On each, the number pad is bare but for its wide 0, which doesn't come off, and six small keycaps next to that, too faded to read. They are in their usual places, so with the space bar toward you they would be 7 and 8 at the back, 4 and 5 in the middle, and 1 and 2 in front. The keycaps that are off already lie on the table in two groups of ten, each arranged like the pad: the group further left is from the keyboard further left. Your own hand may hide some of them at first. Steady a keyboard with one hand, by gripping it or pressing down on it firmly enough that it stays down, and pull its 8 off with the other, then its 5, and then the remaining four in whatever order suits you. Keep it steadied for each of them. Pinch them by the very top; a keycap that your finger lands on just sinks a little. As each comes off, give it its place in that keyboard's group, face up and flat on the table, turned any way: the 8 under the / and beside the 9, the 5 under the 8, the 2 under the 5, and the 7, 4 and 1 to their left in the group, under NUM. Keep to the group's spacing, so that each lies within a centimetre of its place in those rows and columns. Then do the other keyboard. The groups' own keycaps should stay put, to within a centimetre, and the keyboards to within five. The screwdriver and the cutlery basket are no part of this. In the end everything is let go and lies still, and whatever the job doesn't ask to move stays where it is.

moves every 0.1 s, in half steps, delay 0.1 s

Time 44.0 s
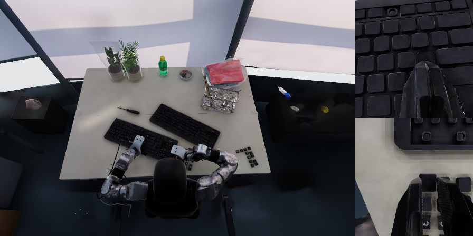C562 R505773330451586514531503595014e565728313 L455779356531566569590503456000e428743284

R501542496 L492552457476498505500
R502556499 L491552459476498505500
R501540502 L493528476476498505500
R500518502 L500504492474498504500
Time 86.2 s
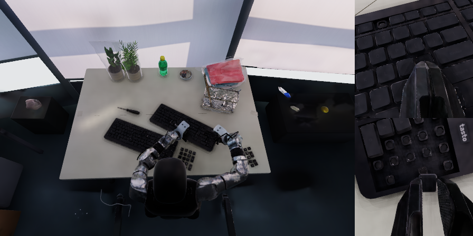C562 R562775360462587532567502574014e575722302 L521779379558558558569502428000e468741318

R553482475505528503490 L460572468476494517500
R555480476507528504490 L460572468476494517500
R560480473507530504490 L460572468476494517500
R557480474508528502490 L460572468476494517500
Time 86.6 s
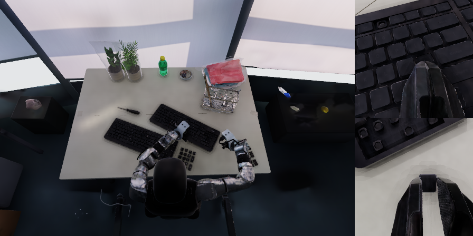C562 R573775353468587538580503560014e579718294 L521779379558558558569502428000e468740318

R554478480510528502490 L460572468476494517500
R561480477508530502490 L460572468476494517500
R559480477508528502490 L460572468477494517500
R562480480508528502490 L460572468478494515500
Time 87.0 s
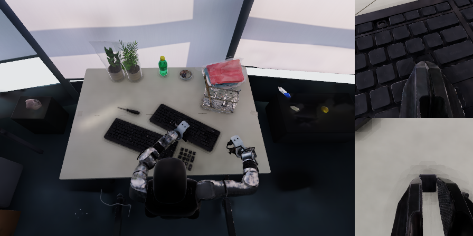C562 R583775345475587543589503546014e580714288 L521779379558558557569502428000e468740318

R568480475508532500490e502486472 L460572468478494515500
R565480478508530500490e502488476 L460572468476494515500
R546502494511518498490 L460572468476494517500
R529526509511506498490 L460572468476494517500
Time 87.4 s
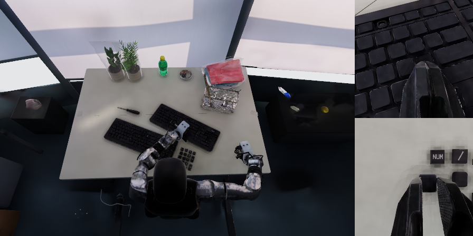C562 R593775339482587547595504530014e581713283 L521779379558558558569502428000e468741318

R519538505505502495490 L460572468476494517500
R520534494499500494490 L460572468476494517500
R515514495 L460572468476494517500
R513502497 L460572468476494517500
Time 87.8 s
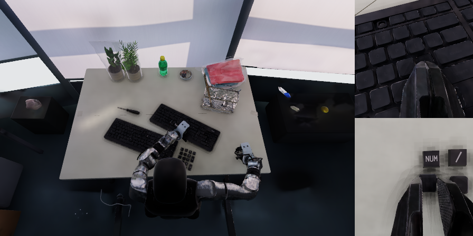C562 R595781340482584551596503529014e581719284 L521779379558558558569502428000e468740318

R510502492 L460572468476494517500
R511502490 L460572468476494517500
R505498495 L460572468476494517500
R500492498 L460572468478494515500
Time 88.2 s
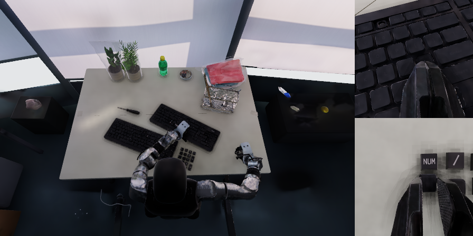C562 R595781341482584551596502529014e581719284 L521779379558558557569502428000e468740318

R500492498496504499514 L460572468478494515500
R502494499498502500507 L460572468478494515500
R504494501 L460572468476494517500
R503492505 L460572468476494517500
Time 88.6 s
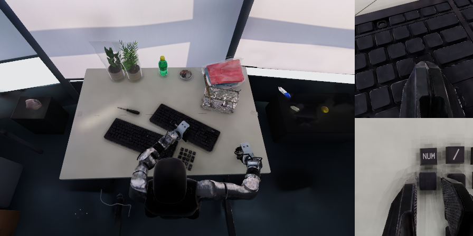C562 R595781340484586549596502528022e581719284 L521779379558558558569502428000e468741318

R503492505 L460572468476494517500
R503492505 L460572468476494517500
R501492504 L460572468476494517500
R490466508502486500500 L460572468476494517500
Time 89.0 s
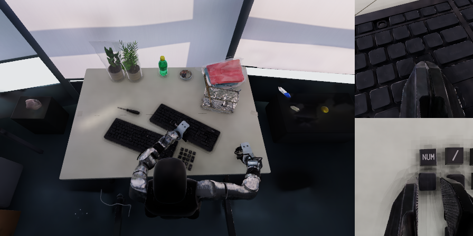C562 R595781340484586549596501528021e581718284 L521779379558558558569502428000e468740318

R478440513502470500500 L460572468476494517500
R453450526502464500509 L460572468476494517500
R433476534500468500509 L460572468477494517500
R424494536498470500505 L460572468477494517500
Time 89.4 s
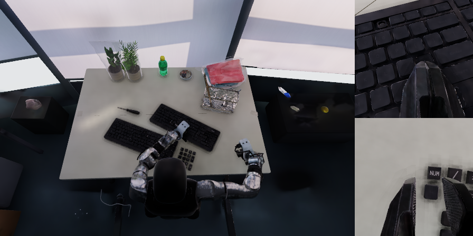C562 R590773344476584548591501542027e581714285 L521779379558558557569502428000e468740318

R449504517496480499500 L460572468476494517500
R451506517496480499500 L460572468476494515500
R443506526496478499500 L460572468476494515500
R428504535498472500500 L460572468477494517500
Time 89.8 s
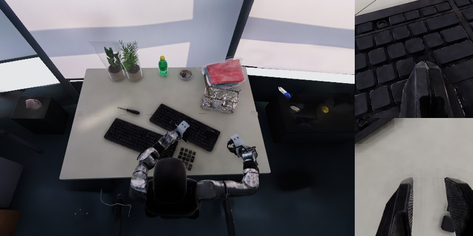C562 R579772349469584544584502555029e580715288 L521779379558558557569502428000e468740318

R455508518497482497500 L460572468477494517500
R455506518497482497500 L460572468476494517500
R443504526497478497500 L460572468476494515500
R426502534499472498500 L460572468476494515500
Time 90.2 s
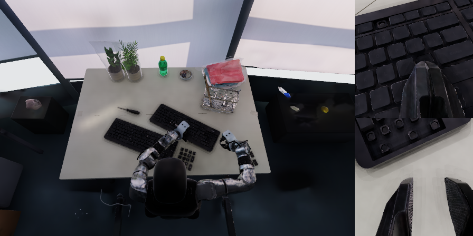C562 R569772354464584540576502565029e579719293 L521779379558558557569502428000e468740318

R454504520497480497500 L460572468478494515500
R454504520499480498500 L460572468477494517500
R444502528499478498500 L460572468476494517500
R432502536500474498500 L460572468476494517500
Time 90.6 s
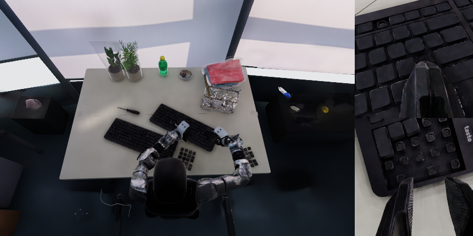C562 R558772359458584534566502575029e576722300 L521779379558558557569502428000e468740318

R455502524499482496500 L460572468476494517500
R464506520499482496500 L460572468477494517500
R462506520500478498500 L460572468477494517500
R460506523500478498500 L460572468476494517500
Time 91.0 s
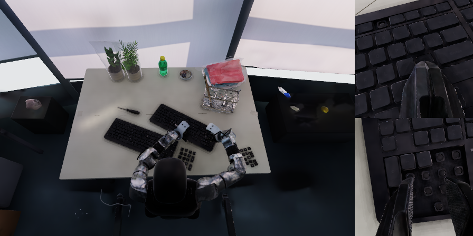C562 R549773364455585528556503583029e572724307 L521779379558558557569502428000e468740318

R469504519500482498500 L460572468476494517500
R478502515500486498500 L460572468476494517500
R490506508502492499500 L460572468477494517500
R495510505502494499500 L460572468476494515500
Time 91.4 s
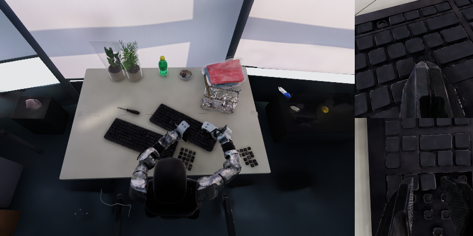C562 R545775366453585523548503588029e568725311 L521779379558558557569502428000e468740318

R495510503 L460572468476494515500
R497510503 L460572468476494517500
R497512503 L460572468477494517500
R495514503 L460572468477494517500
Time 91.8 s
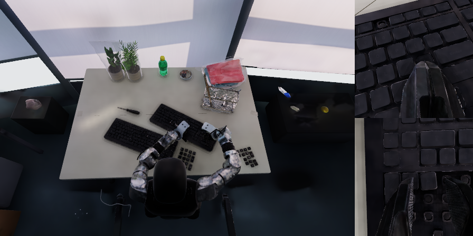C562 R545777366452585522547503588029e568726311 L521779379558558557569502428000e468740318

R495510503 L460572468478494515500
R495502503 L461572466476494515500
R495500503 L460572468476494515500
R495500503 L460572468476494517500
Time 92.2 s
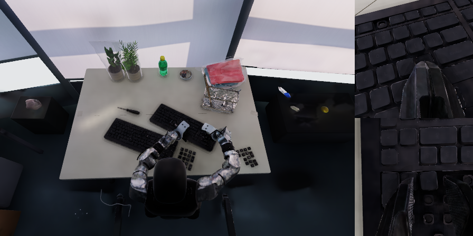C562 R545778366452585523547503588029e568727311 L521779379558558558569502428000e468741318

R495500503 L460572468476494517500
R495500503 L460572468476494517500
R495500503 L460572468476494517500
R495500503 L460572468476494517500
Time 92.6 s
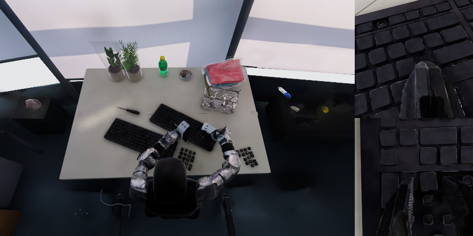C562 R545778366452585523546502589029e567727311 L521779379558558558569502428000e468740318

L460572468476494517500
L460572468476494517500
L460572468476494515500
L460572468476494515500
R498500500500500500471 L460572468476494515500
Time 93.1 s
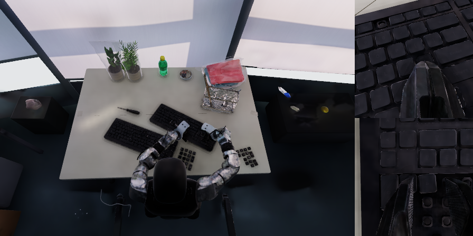C562 R544778366452585523546502589029e567727312 L521779379558558557569502428000e468740318

R500500500500500500471 L460572468476494517500
R501490502500502498485 L460572468477494517500
R499480504500502500486 L460572468476494515500
R500468502500500500486 L460572468478494515500
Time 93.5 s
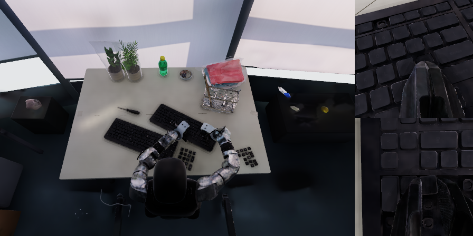C562 R544778366453585522546502589015e567727312 L521779379558558557569502428000e468740318

R501458502502500500486 L460572468476494515500
R527460488502512500490 L460572468476494517500
R548476470501526502490 L460572468476494517500
R541484473501526504490 L460572468476494517500
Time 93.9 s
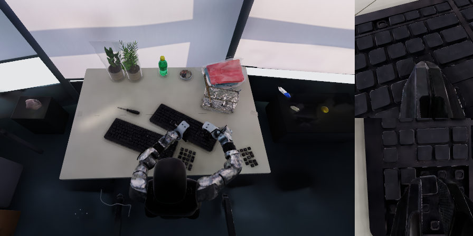C562 R548774365456587524551502586015e570724309 L521779379558558557569502428000e468740318

R539484474503524505490 L460572468477494517500
R548486472505524505490 L460572468477494517500
R560488465503528503490 L460572468476494517500
R555484468505526505490 L460572468476494515500
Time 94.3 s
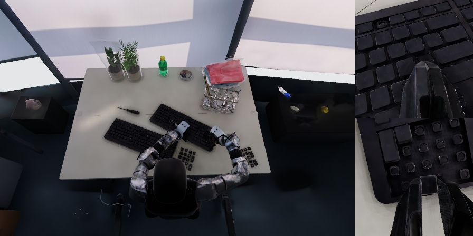C562 R558774358461587530565502576015e576722300 L521779379558558557569502428000e468740318

R556482470507528504490 L460572468476494517500
R558484470507528504490 L460572468477494517500
R558482472507526504490 L460572468477494517500
R562482473507528504490 L460572468476494515500
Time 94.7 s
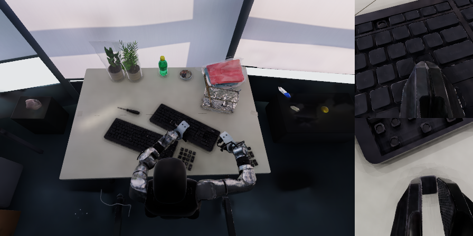C562 R570775350467587537577502564015e580718291 L521779379558558557569502428000e468740318

R562482473507528504490 L460572468476494515500
R564482474508528502490 L460572468476494517500
R566482472508530502490 L460572468477494517500
R566482474508528502490e502482472 L460572468477494517500
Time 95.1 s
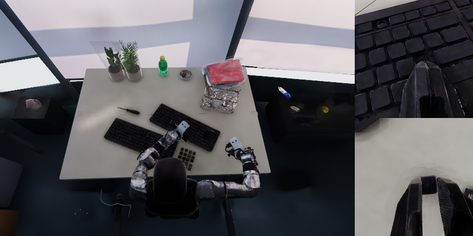C562 R581774342473587542587503550015e581713285 L521779379558558557569502428000e468740318

R567482477508530502490e502488476 L460572468476494515500
R571480478508530500490 L460572468476494515500
R569482475506528499490 L460572468476494517500
R550508487506518499490 L460572468477494517500
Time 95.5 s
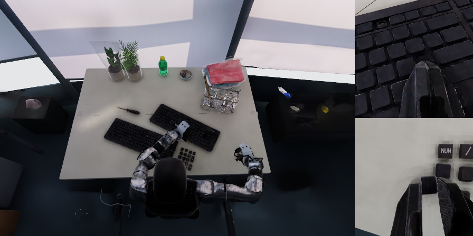C562 R593774335481586547594503533015e581711280 L521779379558558557569502428000e468740318

R531536497506508499490 L460572468477494517500
R518548494 L460572468478494515500
R517546481493500494490 L460572468476494515500
R513524487495498495490 L460572468476494515500
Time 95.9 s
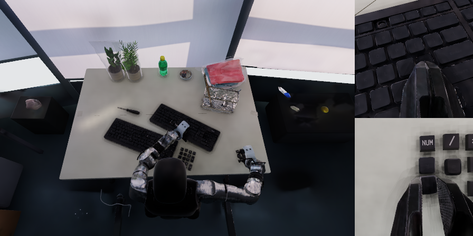C562 R597779335483584552596503527015e581717280 L521779379558558557569502428000e468740318

R511510490 L460572468476494517500
R509504490 L460572468476494517500
R509504490 L460572468476494517500
R504498493 L460572468476494517500
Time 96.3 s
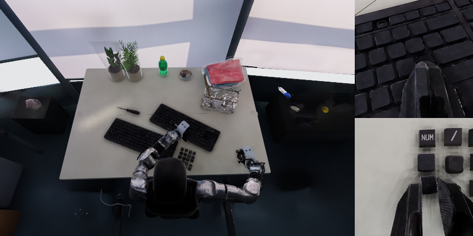C562 R597781335482584551596502529015e581718280 L521779379558558557569502428000e468740318

R497492495 L460572468476494517500
R497494497496502499514 L460572468477494517500
R496494499498502501506 L460572468477494517500
R500494502 L460572468478494515500
R500494500 L460572468476494515500
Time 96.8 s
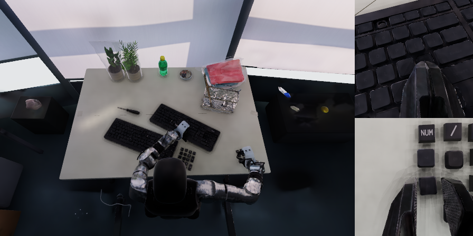C562 R597781334484586549596502528022e581717280 L521779379558558557569502428000e468740318

R502494500 L462572469476494517500
R501494502 L460572468476494517500
R501494502 L460572468477494517500
R490470508 L463572467478494515500
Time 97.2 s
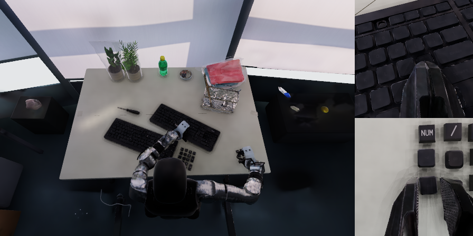C562 R597781334484586549596502528020e581716280 L521779379558558557569502428000e468740318

R478444513 L460572468476494515500
R450452527502490500509 L460572468476494517500
R428472543505478503510 L460572468476494517500
R427488540503474503506 L460572468476494517500
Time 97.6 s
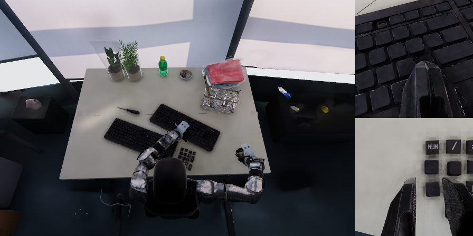C562 R592773337483586549595501531026e581710280 L521779379558558557569502428000e468740318

R433498532498472500500 L460572468476494517500
R432508525494470499500 L460572468478494515500
R435510524497472497500 L460572468478494515500
R434514519495470497500 L460572468478494515500
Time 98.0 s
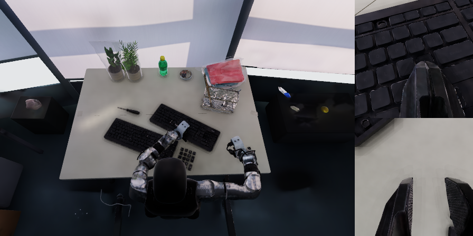C562 R579771345473584548588501547030e581712284 L521779379558558557569502428000e468740318

R433512523495470497500 L460572468476494517500
R434508526497470497500 L460572468476494517500
R437510522495472497500 L460572468476494517500
R434508526495470497500 L460572468476494517500
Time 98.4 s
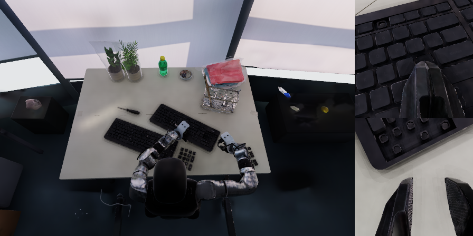C562 R566771351465584542578502562030e580717290 L521779379558558557569502428000e468740318

R436508526497472497500 L460572468476494517500
R438508527497472495500 L460572468476494517500
R438508529497470495500 L460572468476494517500
R439504531499470496500 L460572468476494517500
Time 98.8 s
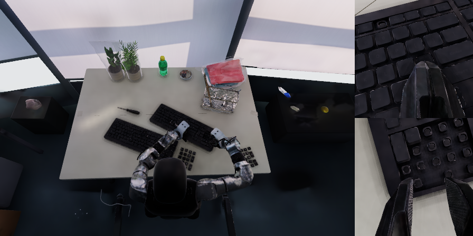C562 R554772356458584534566503575030e577721298 L521779379558558557569502428000e468740318

R451510526499472496500 L460572468477494517500
R458510521499474496500 L460572468478494515500
R464508520501476496500 L460572468476494515500
R471506518501480496500 L460572468476494517500
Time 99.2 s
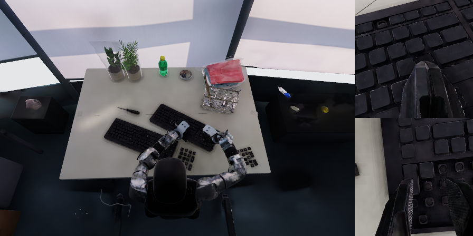C562 R545773361453585526553503585030e573724305 L521779379558558557569502428000e468740318

R481504512502486499500 L460572468476494517500
R490508508502492499500 L460572468476494517500
R495510505 L460572468477494517500
R495512503 L460572468476494517500
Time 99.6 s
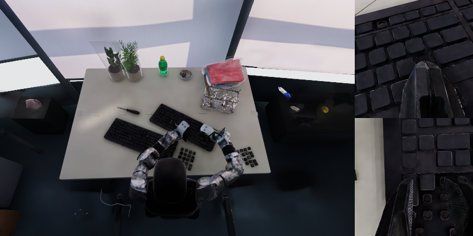C562 R542775362453585523548503588030e571725308 L521779379558558557569502428000e468740318

R497512503 L460572468476494517500
R495510505 L460572468476494517500
R495512505 L460572468478494515500
R495508505 L460572468478494515500
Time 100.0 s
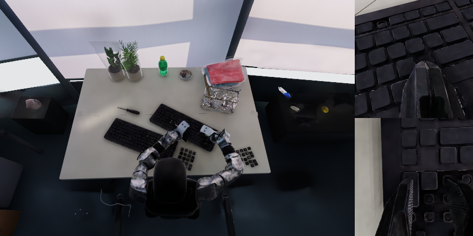C562 R543778361452585522547504588030e570727308 L521779379558558557569502428000e468740318

R495504505 L460572468478494515500
R495500505 L460572468476494517500
R495500503 L460572468476494517500
R495498503 L460572468476494517500
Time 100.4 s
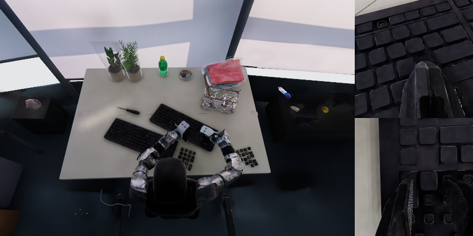C562 R543778362452585522547503588030e570727308 L521779379558558558569502428000e468741318

R495498503 L460572468476494517500
R495498503 L460572468476494517500
R495498503 L460572468476494517500
R496498501 L460572468476494517500
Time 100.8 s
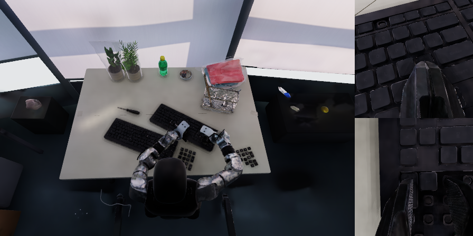C562 R543779362453585523547503588030e570727308 L521779379558558557569502428000e468740318

R498498501 L460572468476494517500
L460572468477494517500
L460572468477494517500
L460572468476494515500
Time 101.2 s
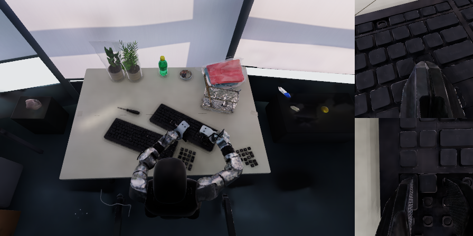C562 R542778362453585523546502589030e570727308 L521779379558558557569502428000e468740318

L460572468476494515500
R500500500500500500471 L460572468476494515500
R500500500500500500471 L460572468476494517500
R500490502500500500485 L460572468477494517500
R499480506500500500487 L460572468476494517500
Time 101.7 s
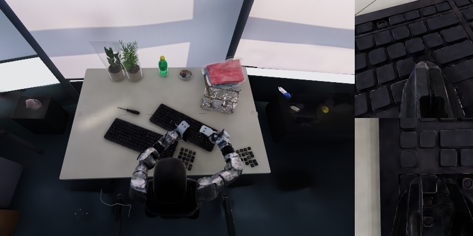C562 R542778362453585523546502589014e570727308 L521779379558558557569502428000e468740318

R499470504500500500487 L460572468476494515500
R499460504502500500487 L460572468476494515500
R526466487502514500490 L460572468478494515500
R547482466500526502490 L460572468477494517500
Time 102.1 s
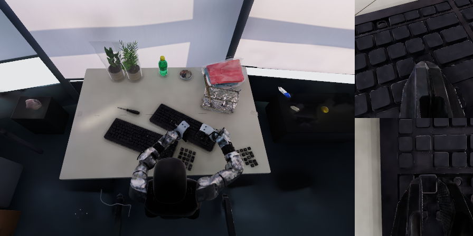C562 R543774362454586523547501588014e571725308 L521779379558558557569502428000e468740318

R547488468501526502490 L460572468477494517500
R542486471503524505490 L460572468476494517500
R550488469503524505490 L460572468476494517500
R564490462501528502490 L460572468476494517500
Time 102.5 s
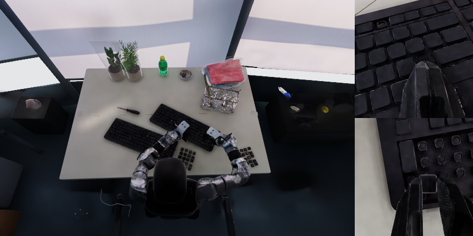C562 R553773356459586529561502579014e576722300 L521779379558558557569502428000e468740318

R536488480505516503490 L460572468476494517500
R535488481505518503490 L460572468476494517500
R547490474505522503490 L460572468477494517500
R566492462503528503490 L460572468477494517500
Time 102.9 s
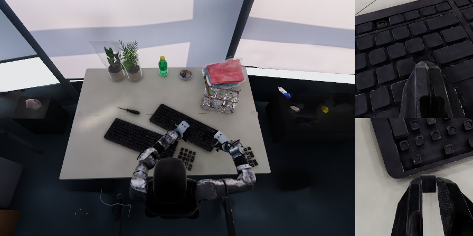C562 R563773349463586535571502570014e579718292 L521779379558558557569502428000e468740318

R539486482505516503490 L460572468477494517500
R540484487507518504490 L460572468476494515500
R554488478506522501490 L460572468476494515500
R570494463502530500490 L460572468476494517500
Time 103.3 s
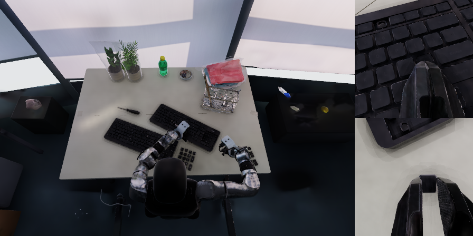C562 R571773343467586539579503561014e581713285 L521779379558558557569502428000e468740318

R544486488506520501490e501484480 L460572468477494517500
R543486490508520502490e500488482 L460572468477494517500
R556488480506522499490 L460572468478494515500
R574492464502528499490 L460572468476494515500
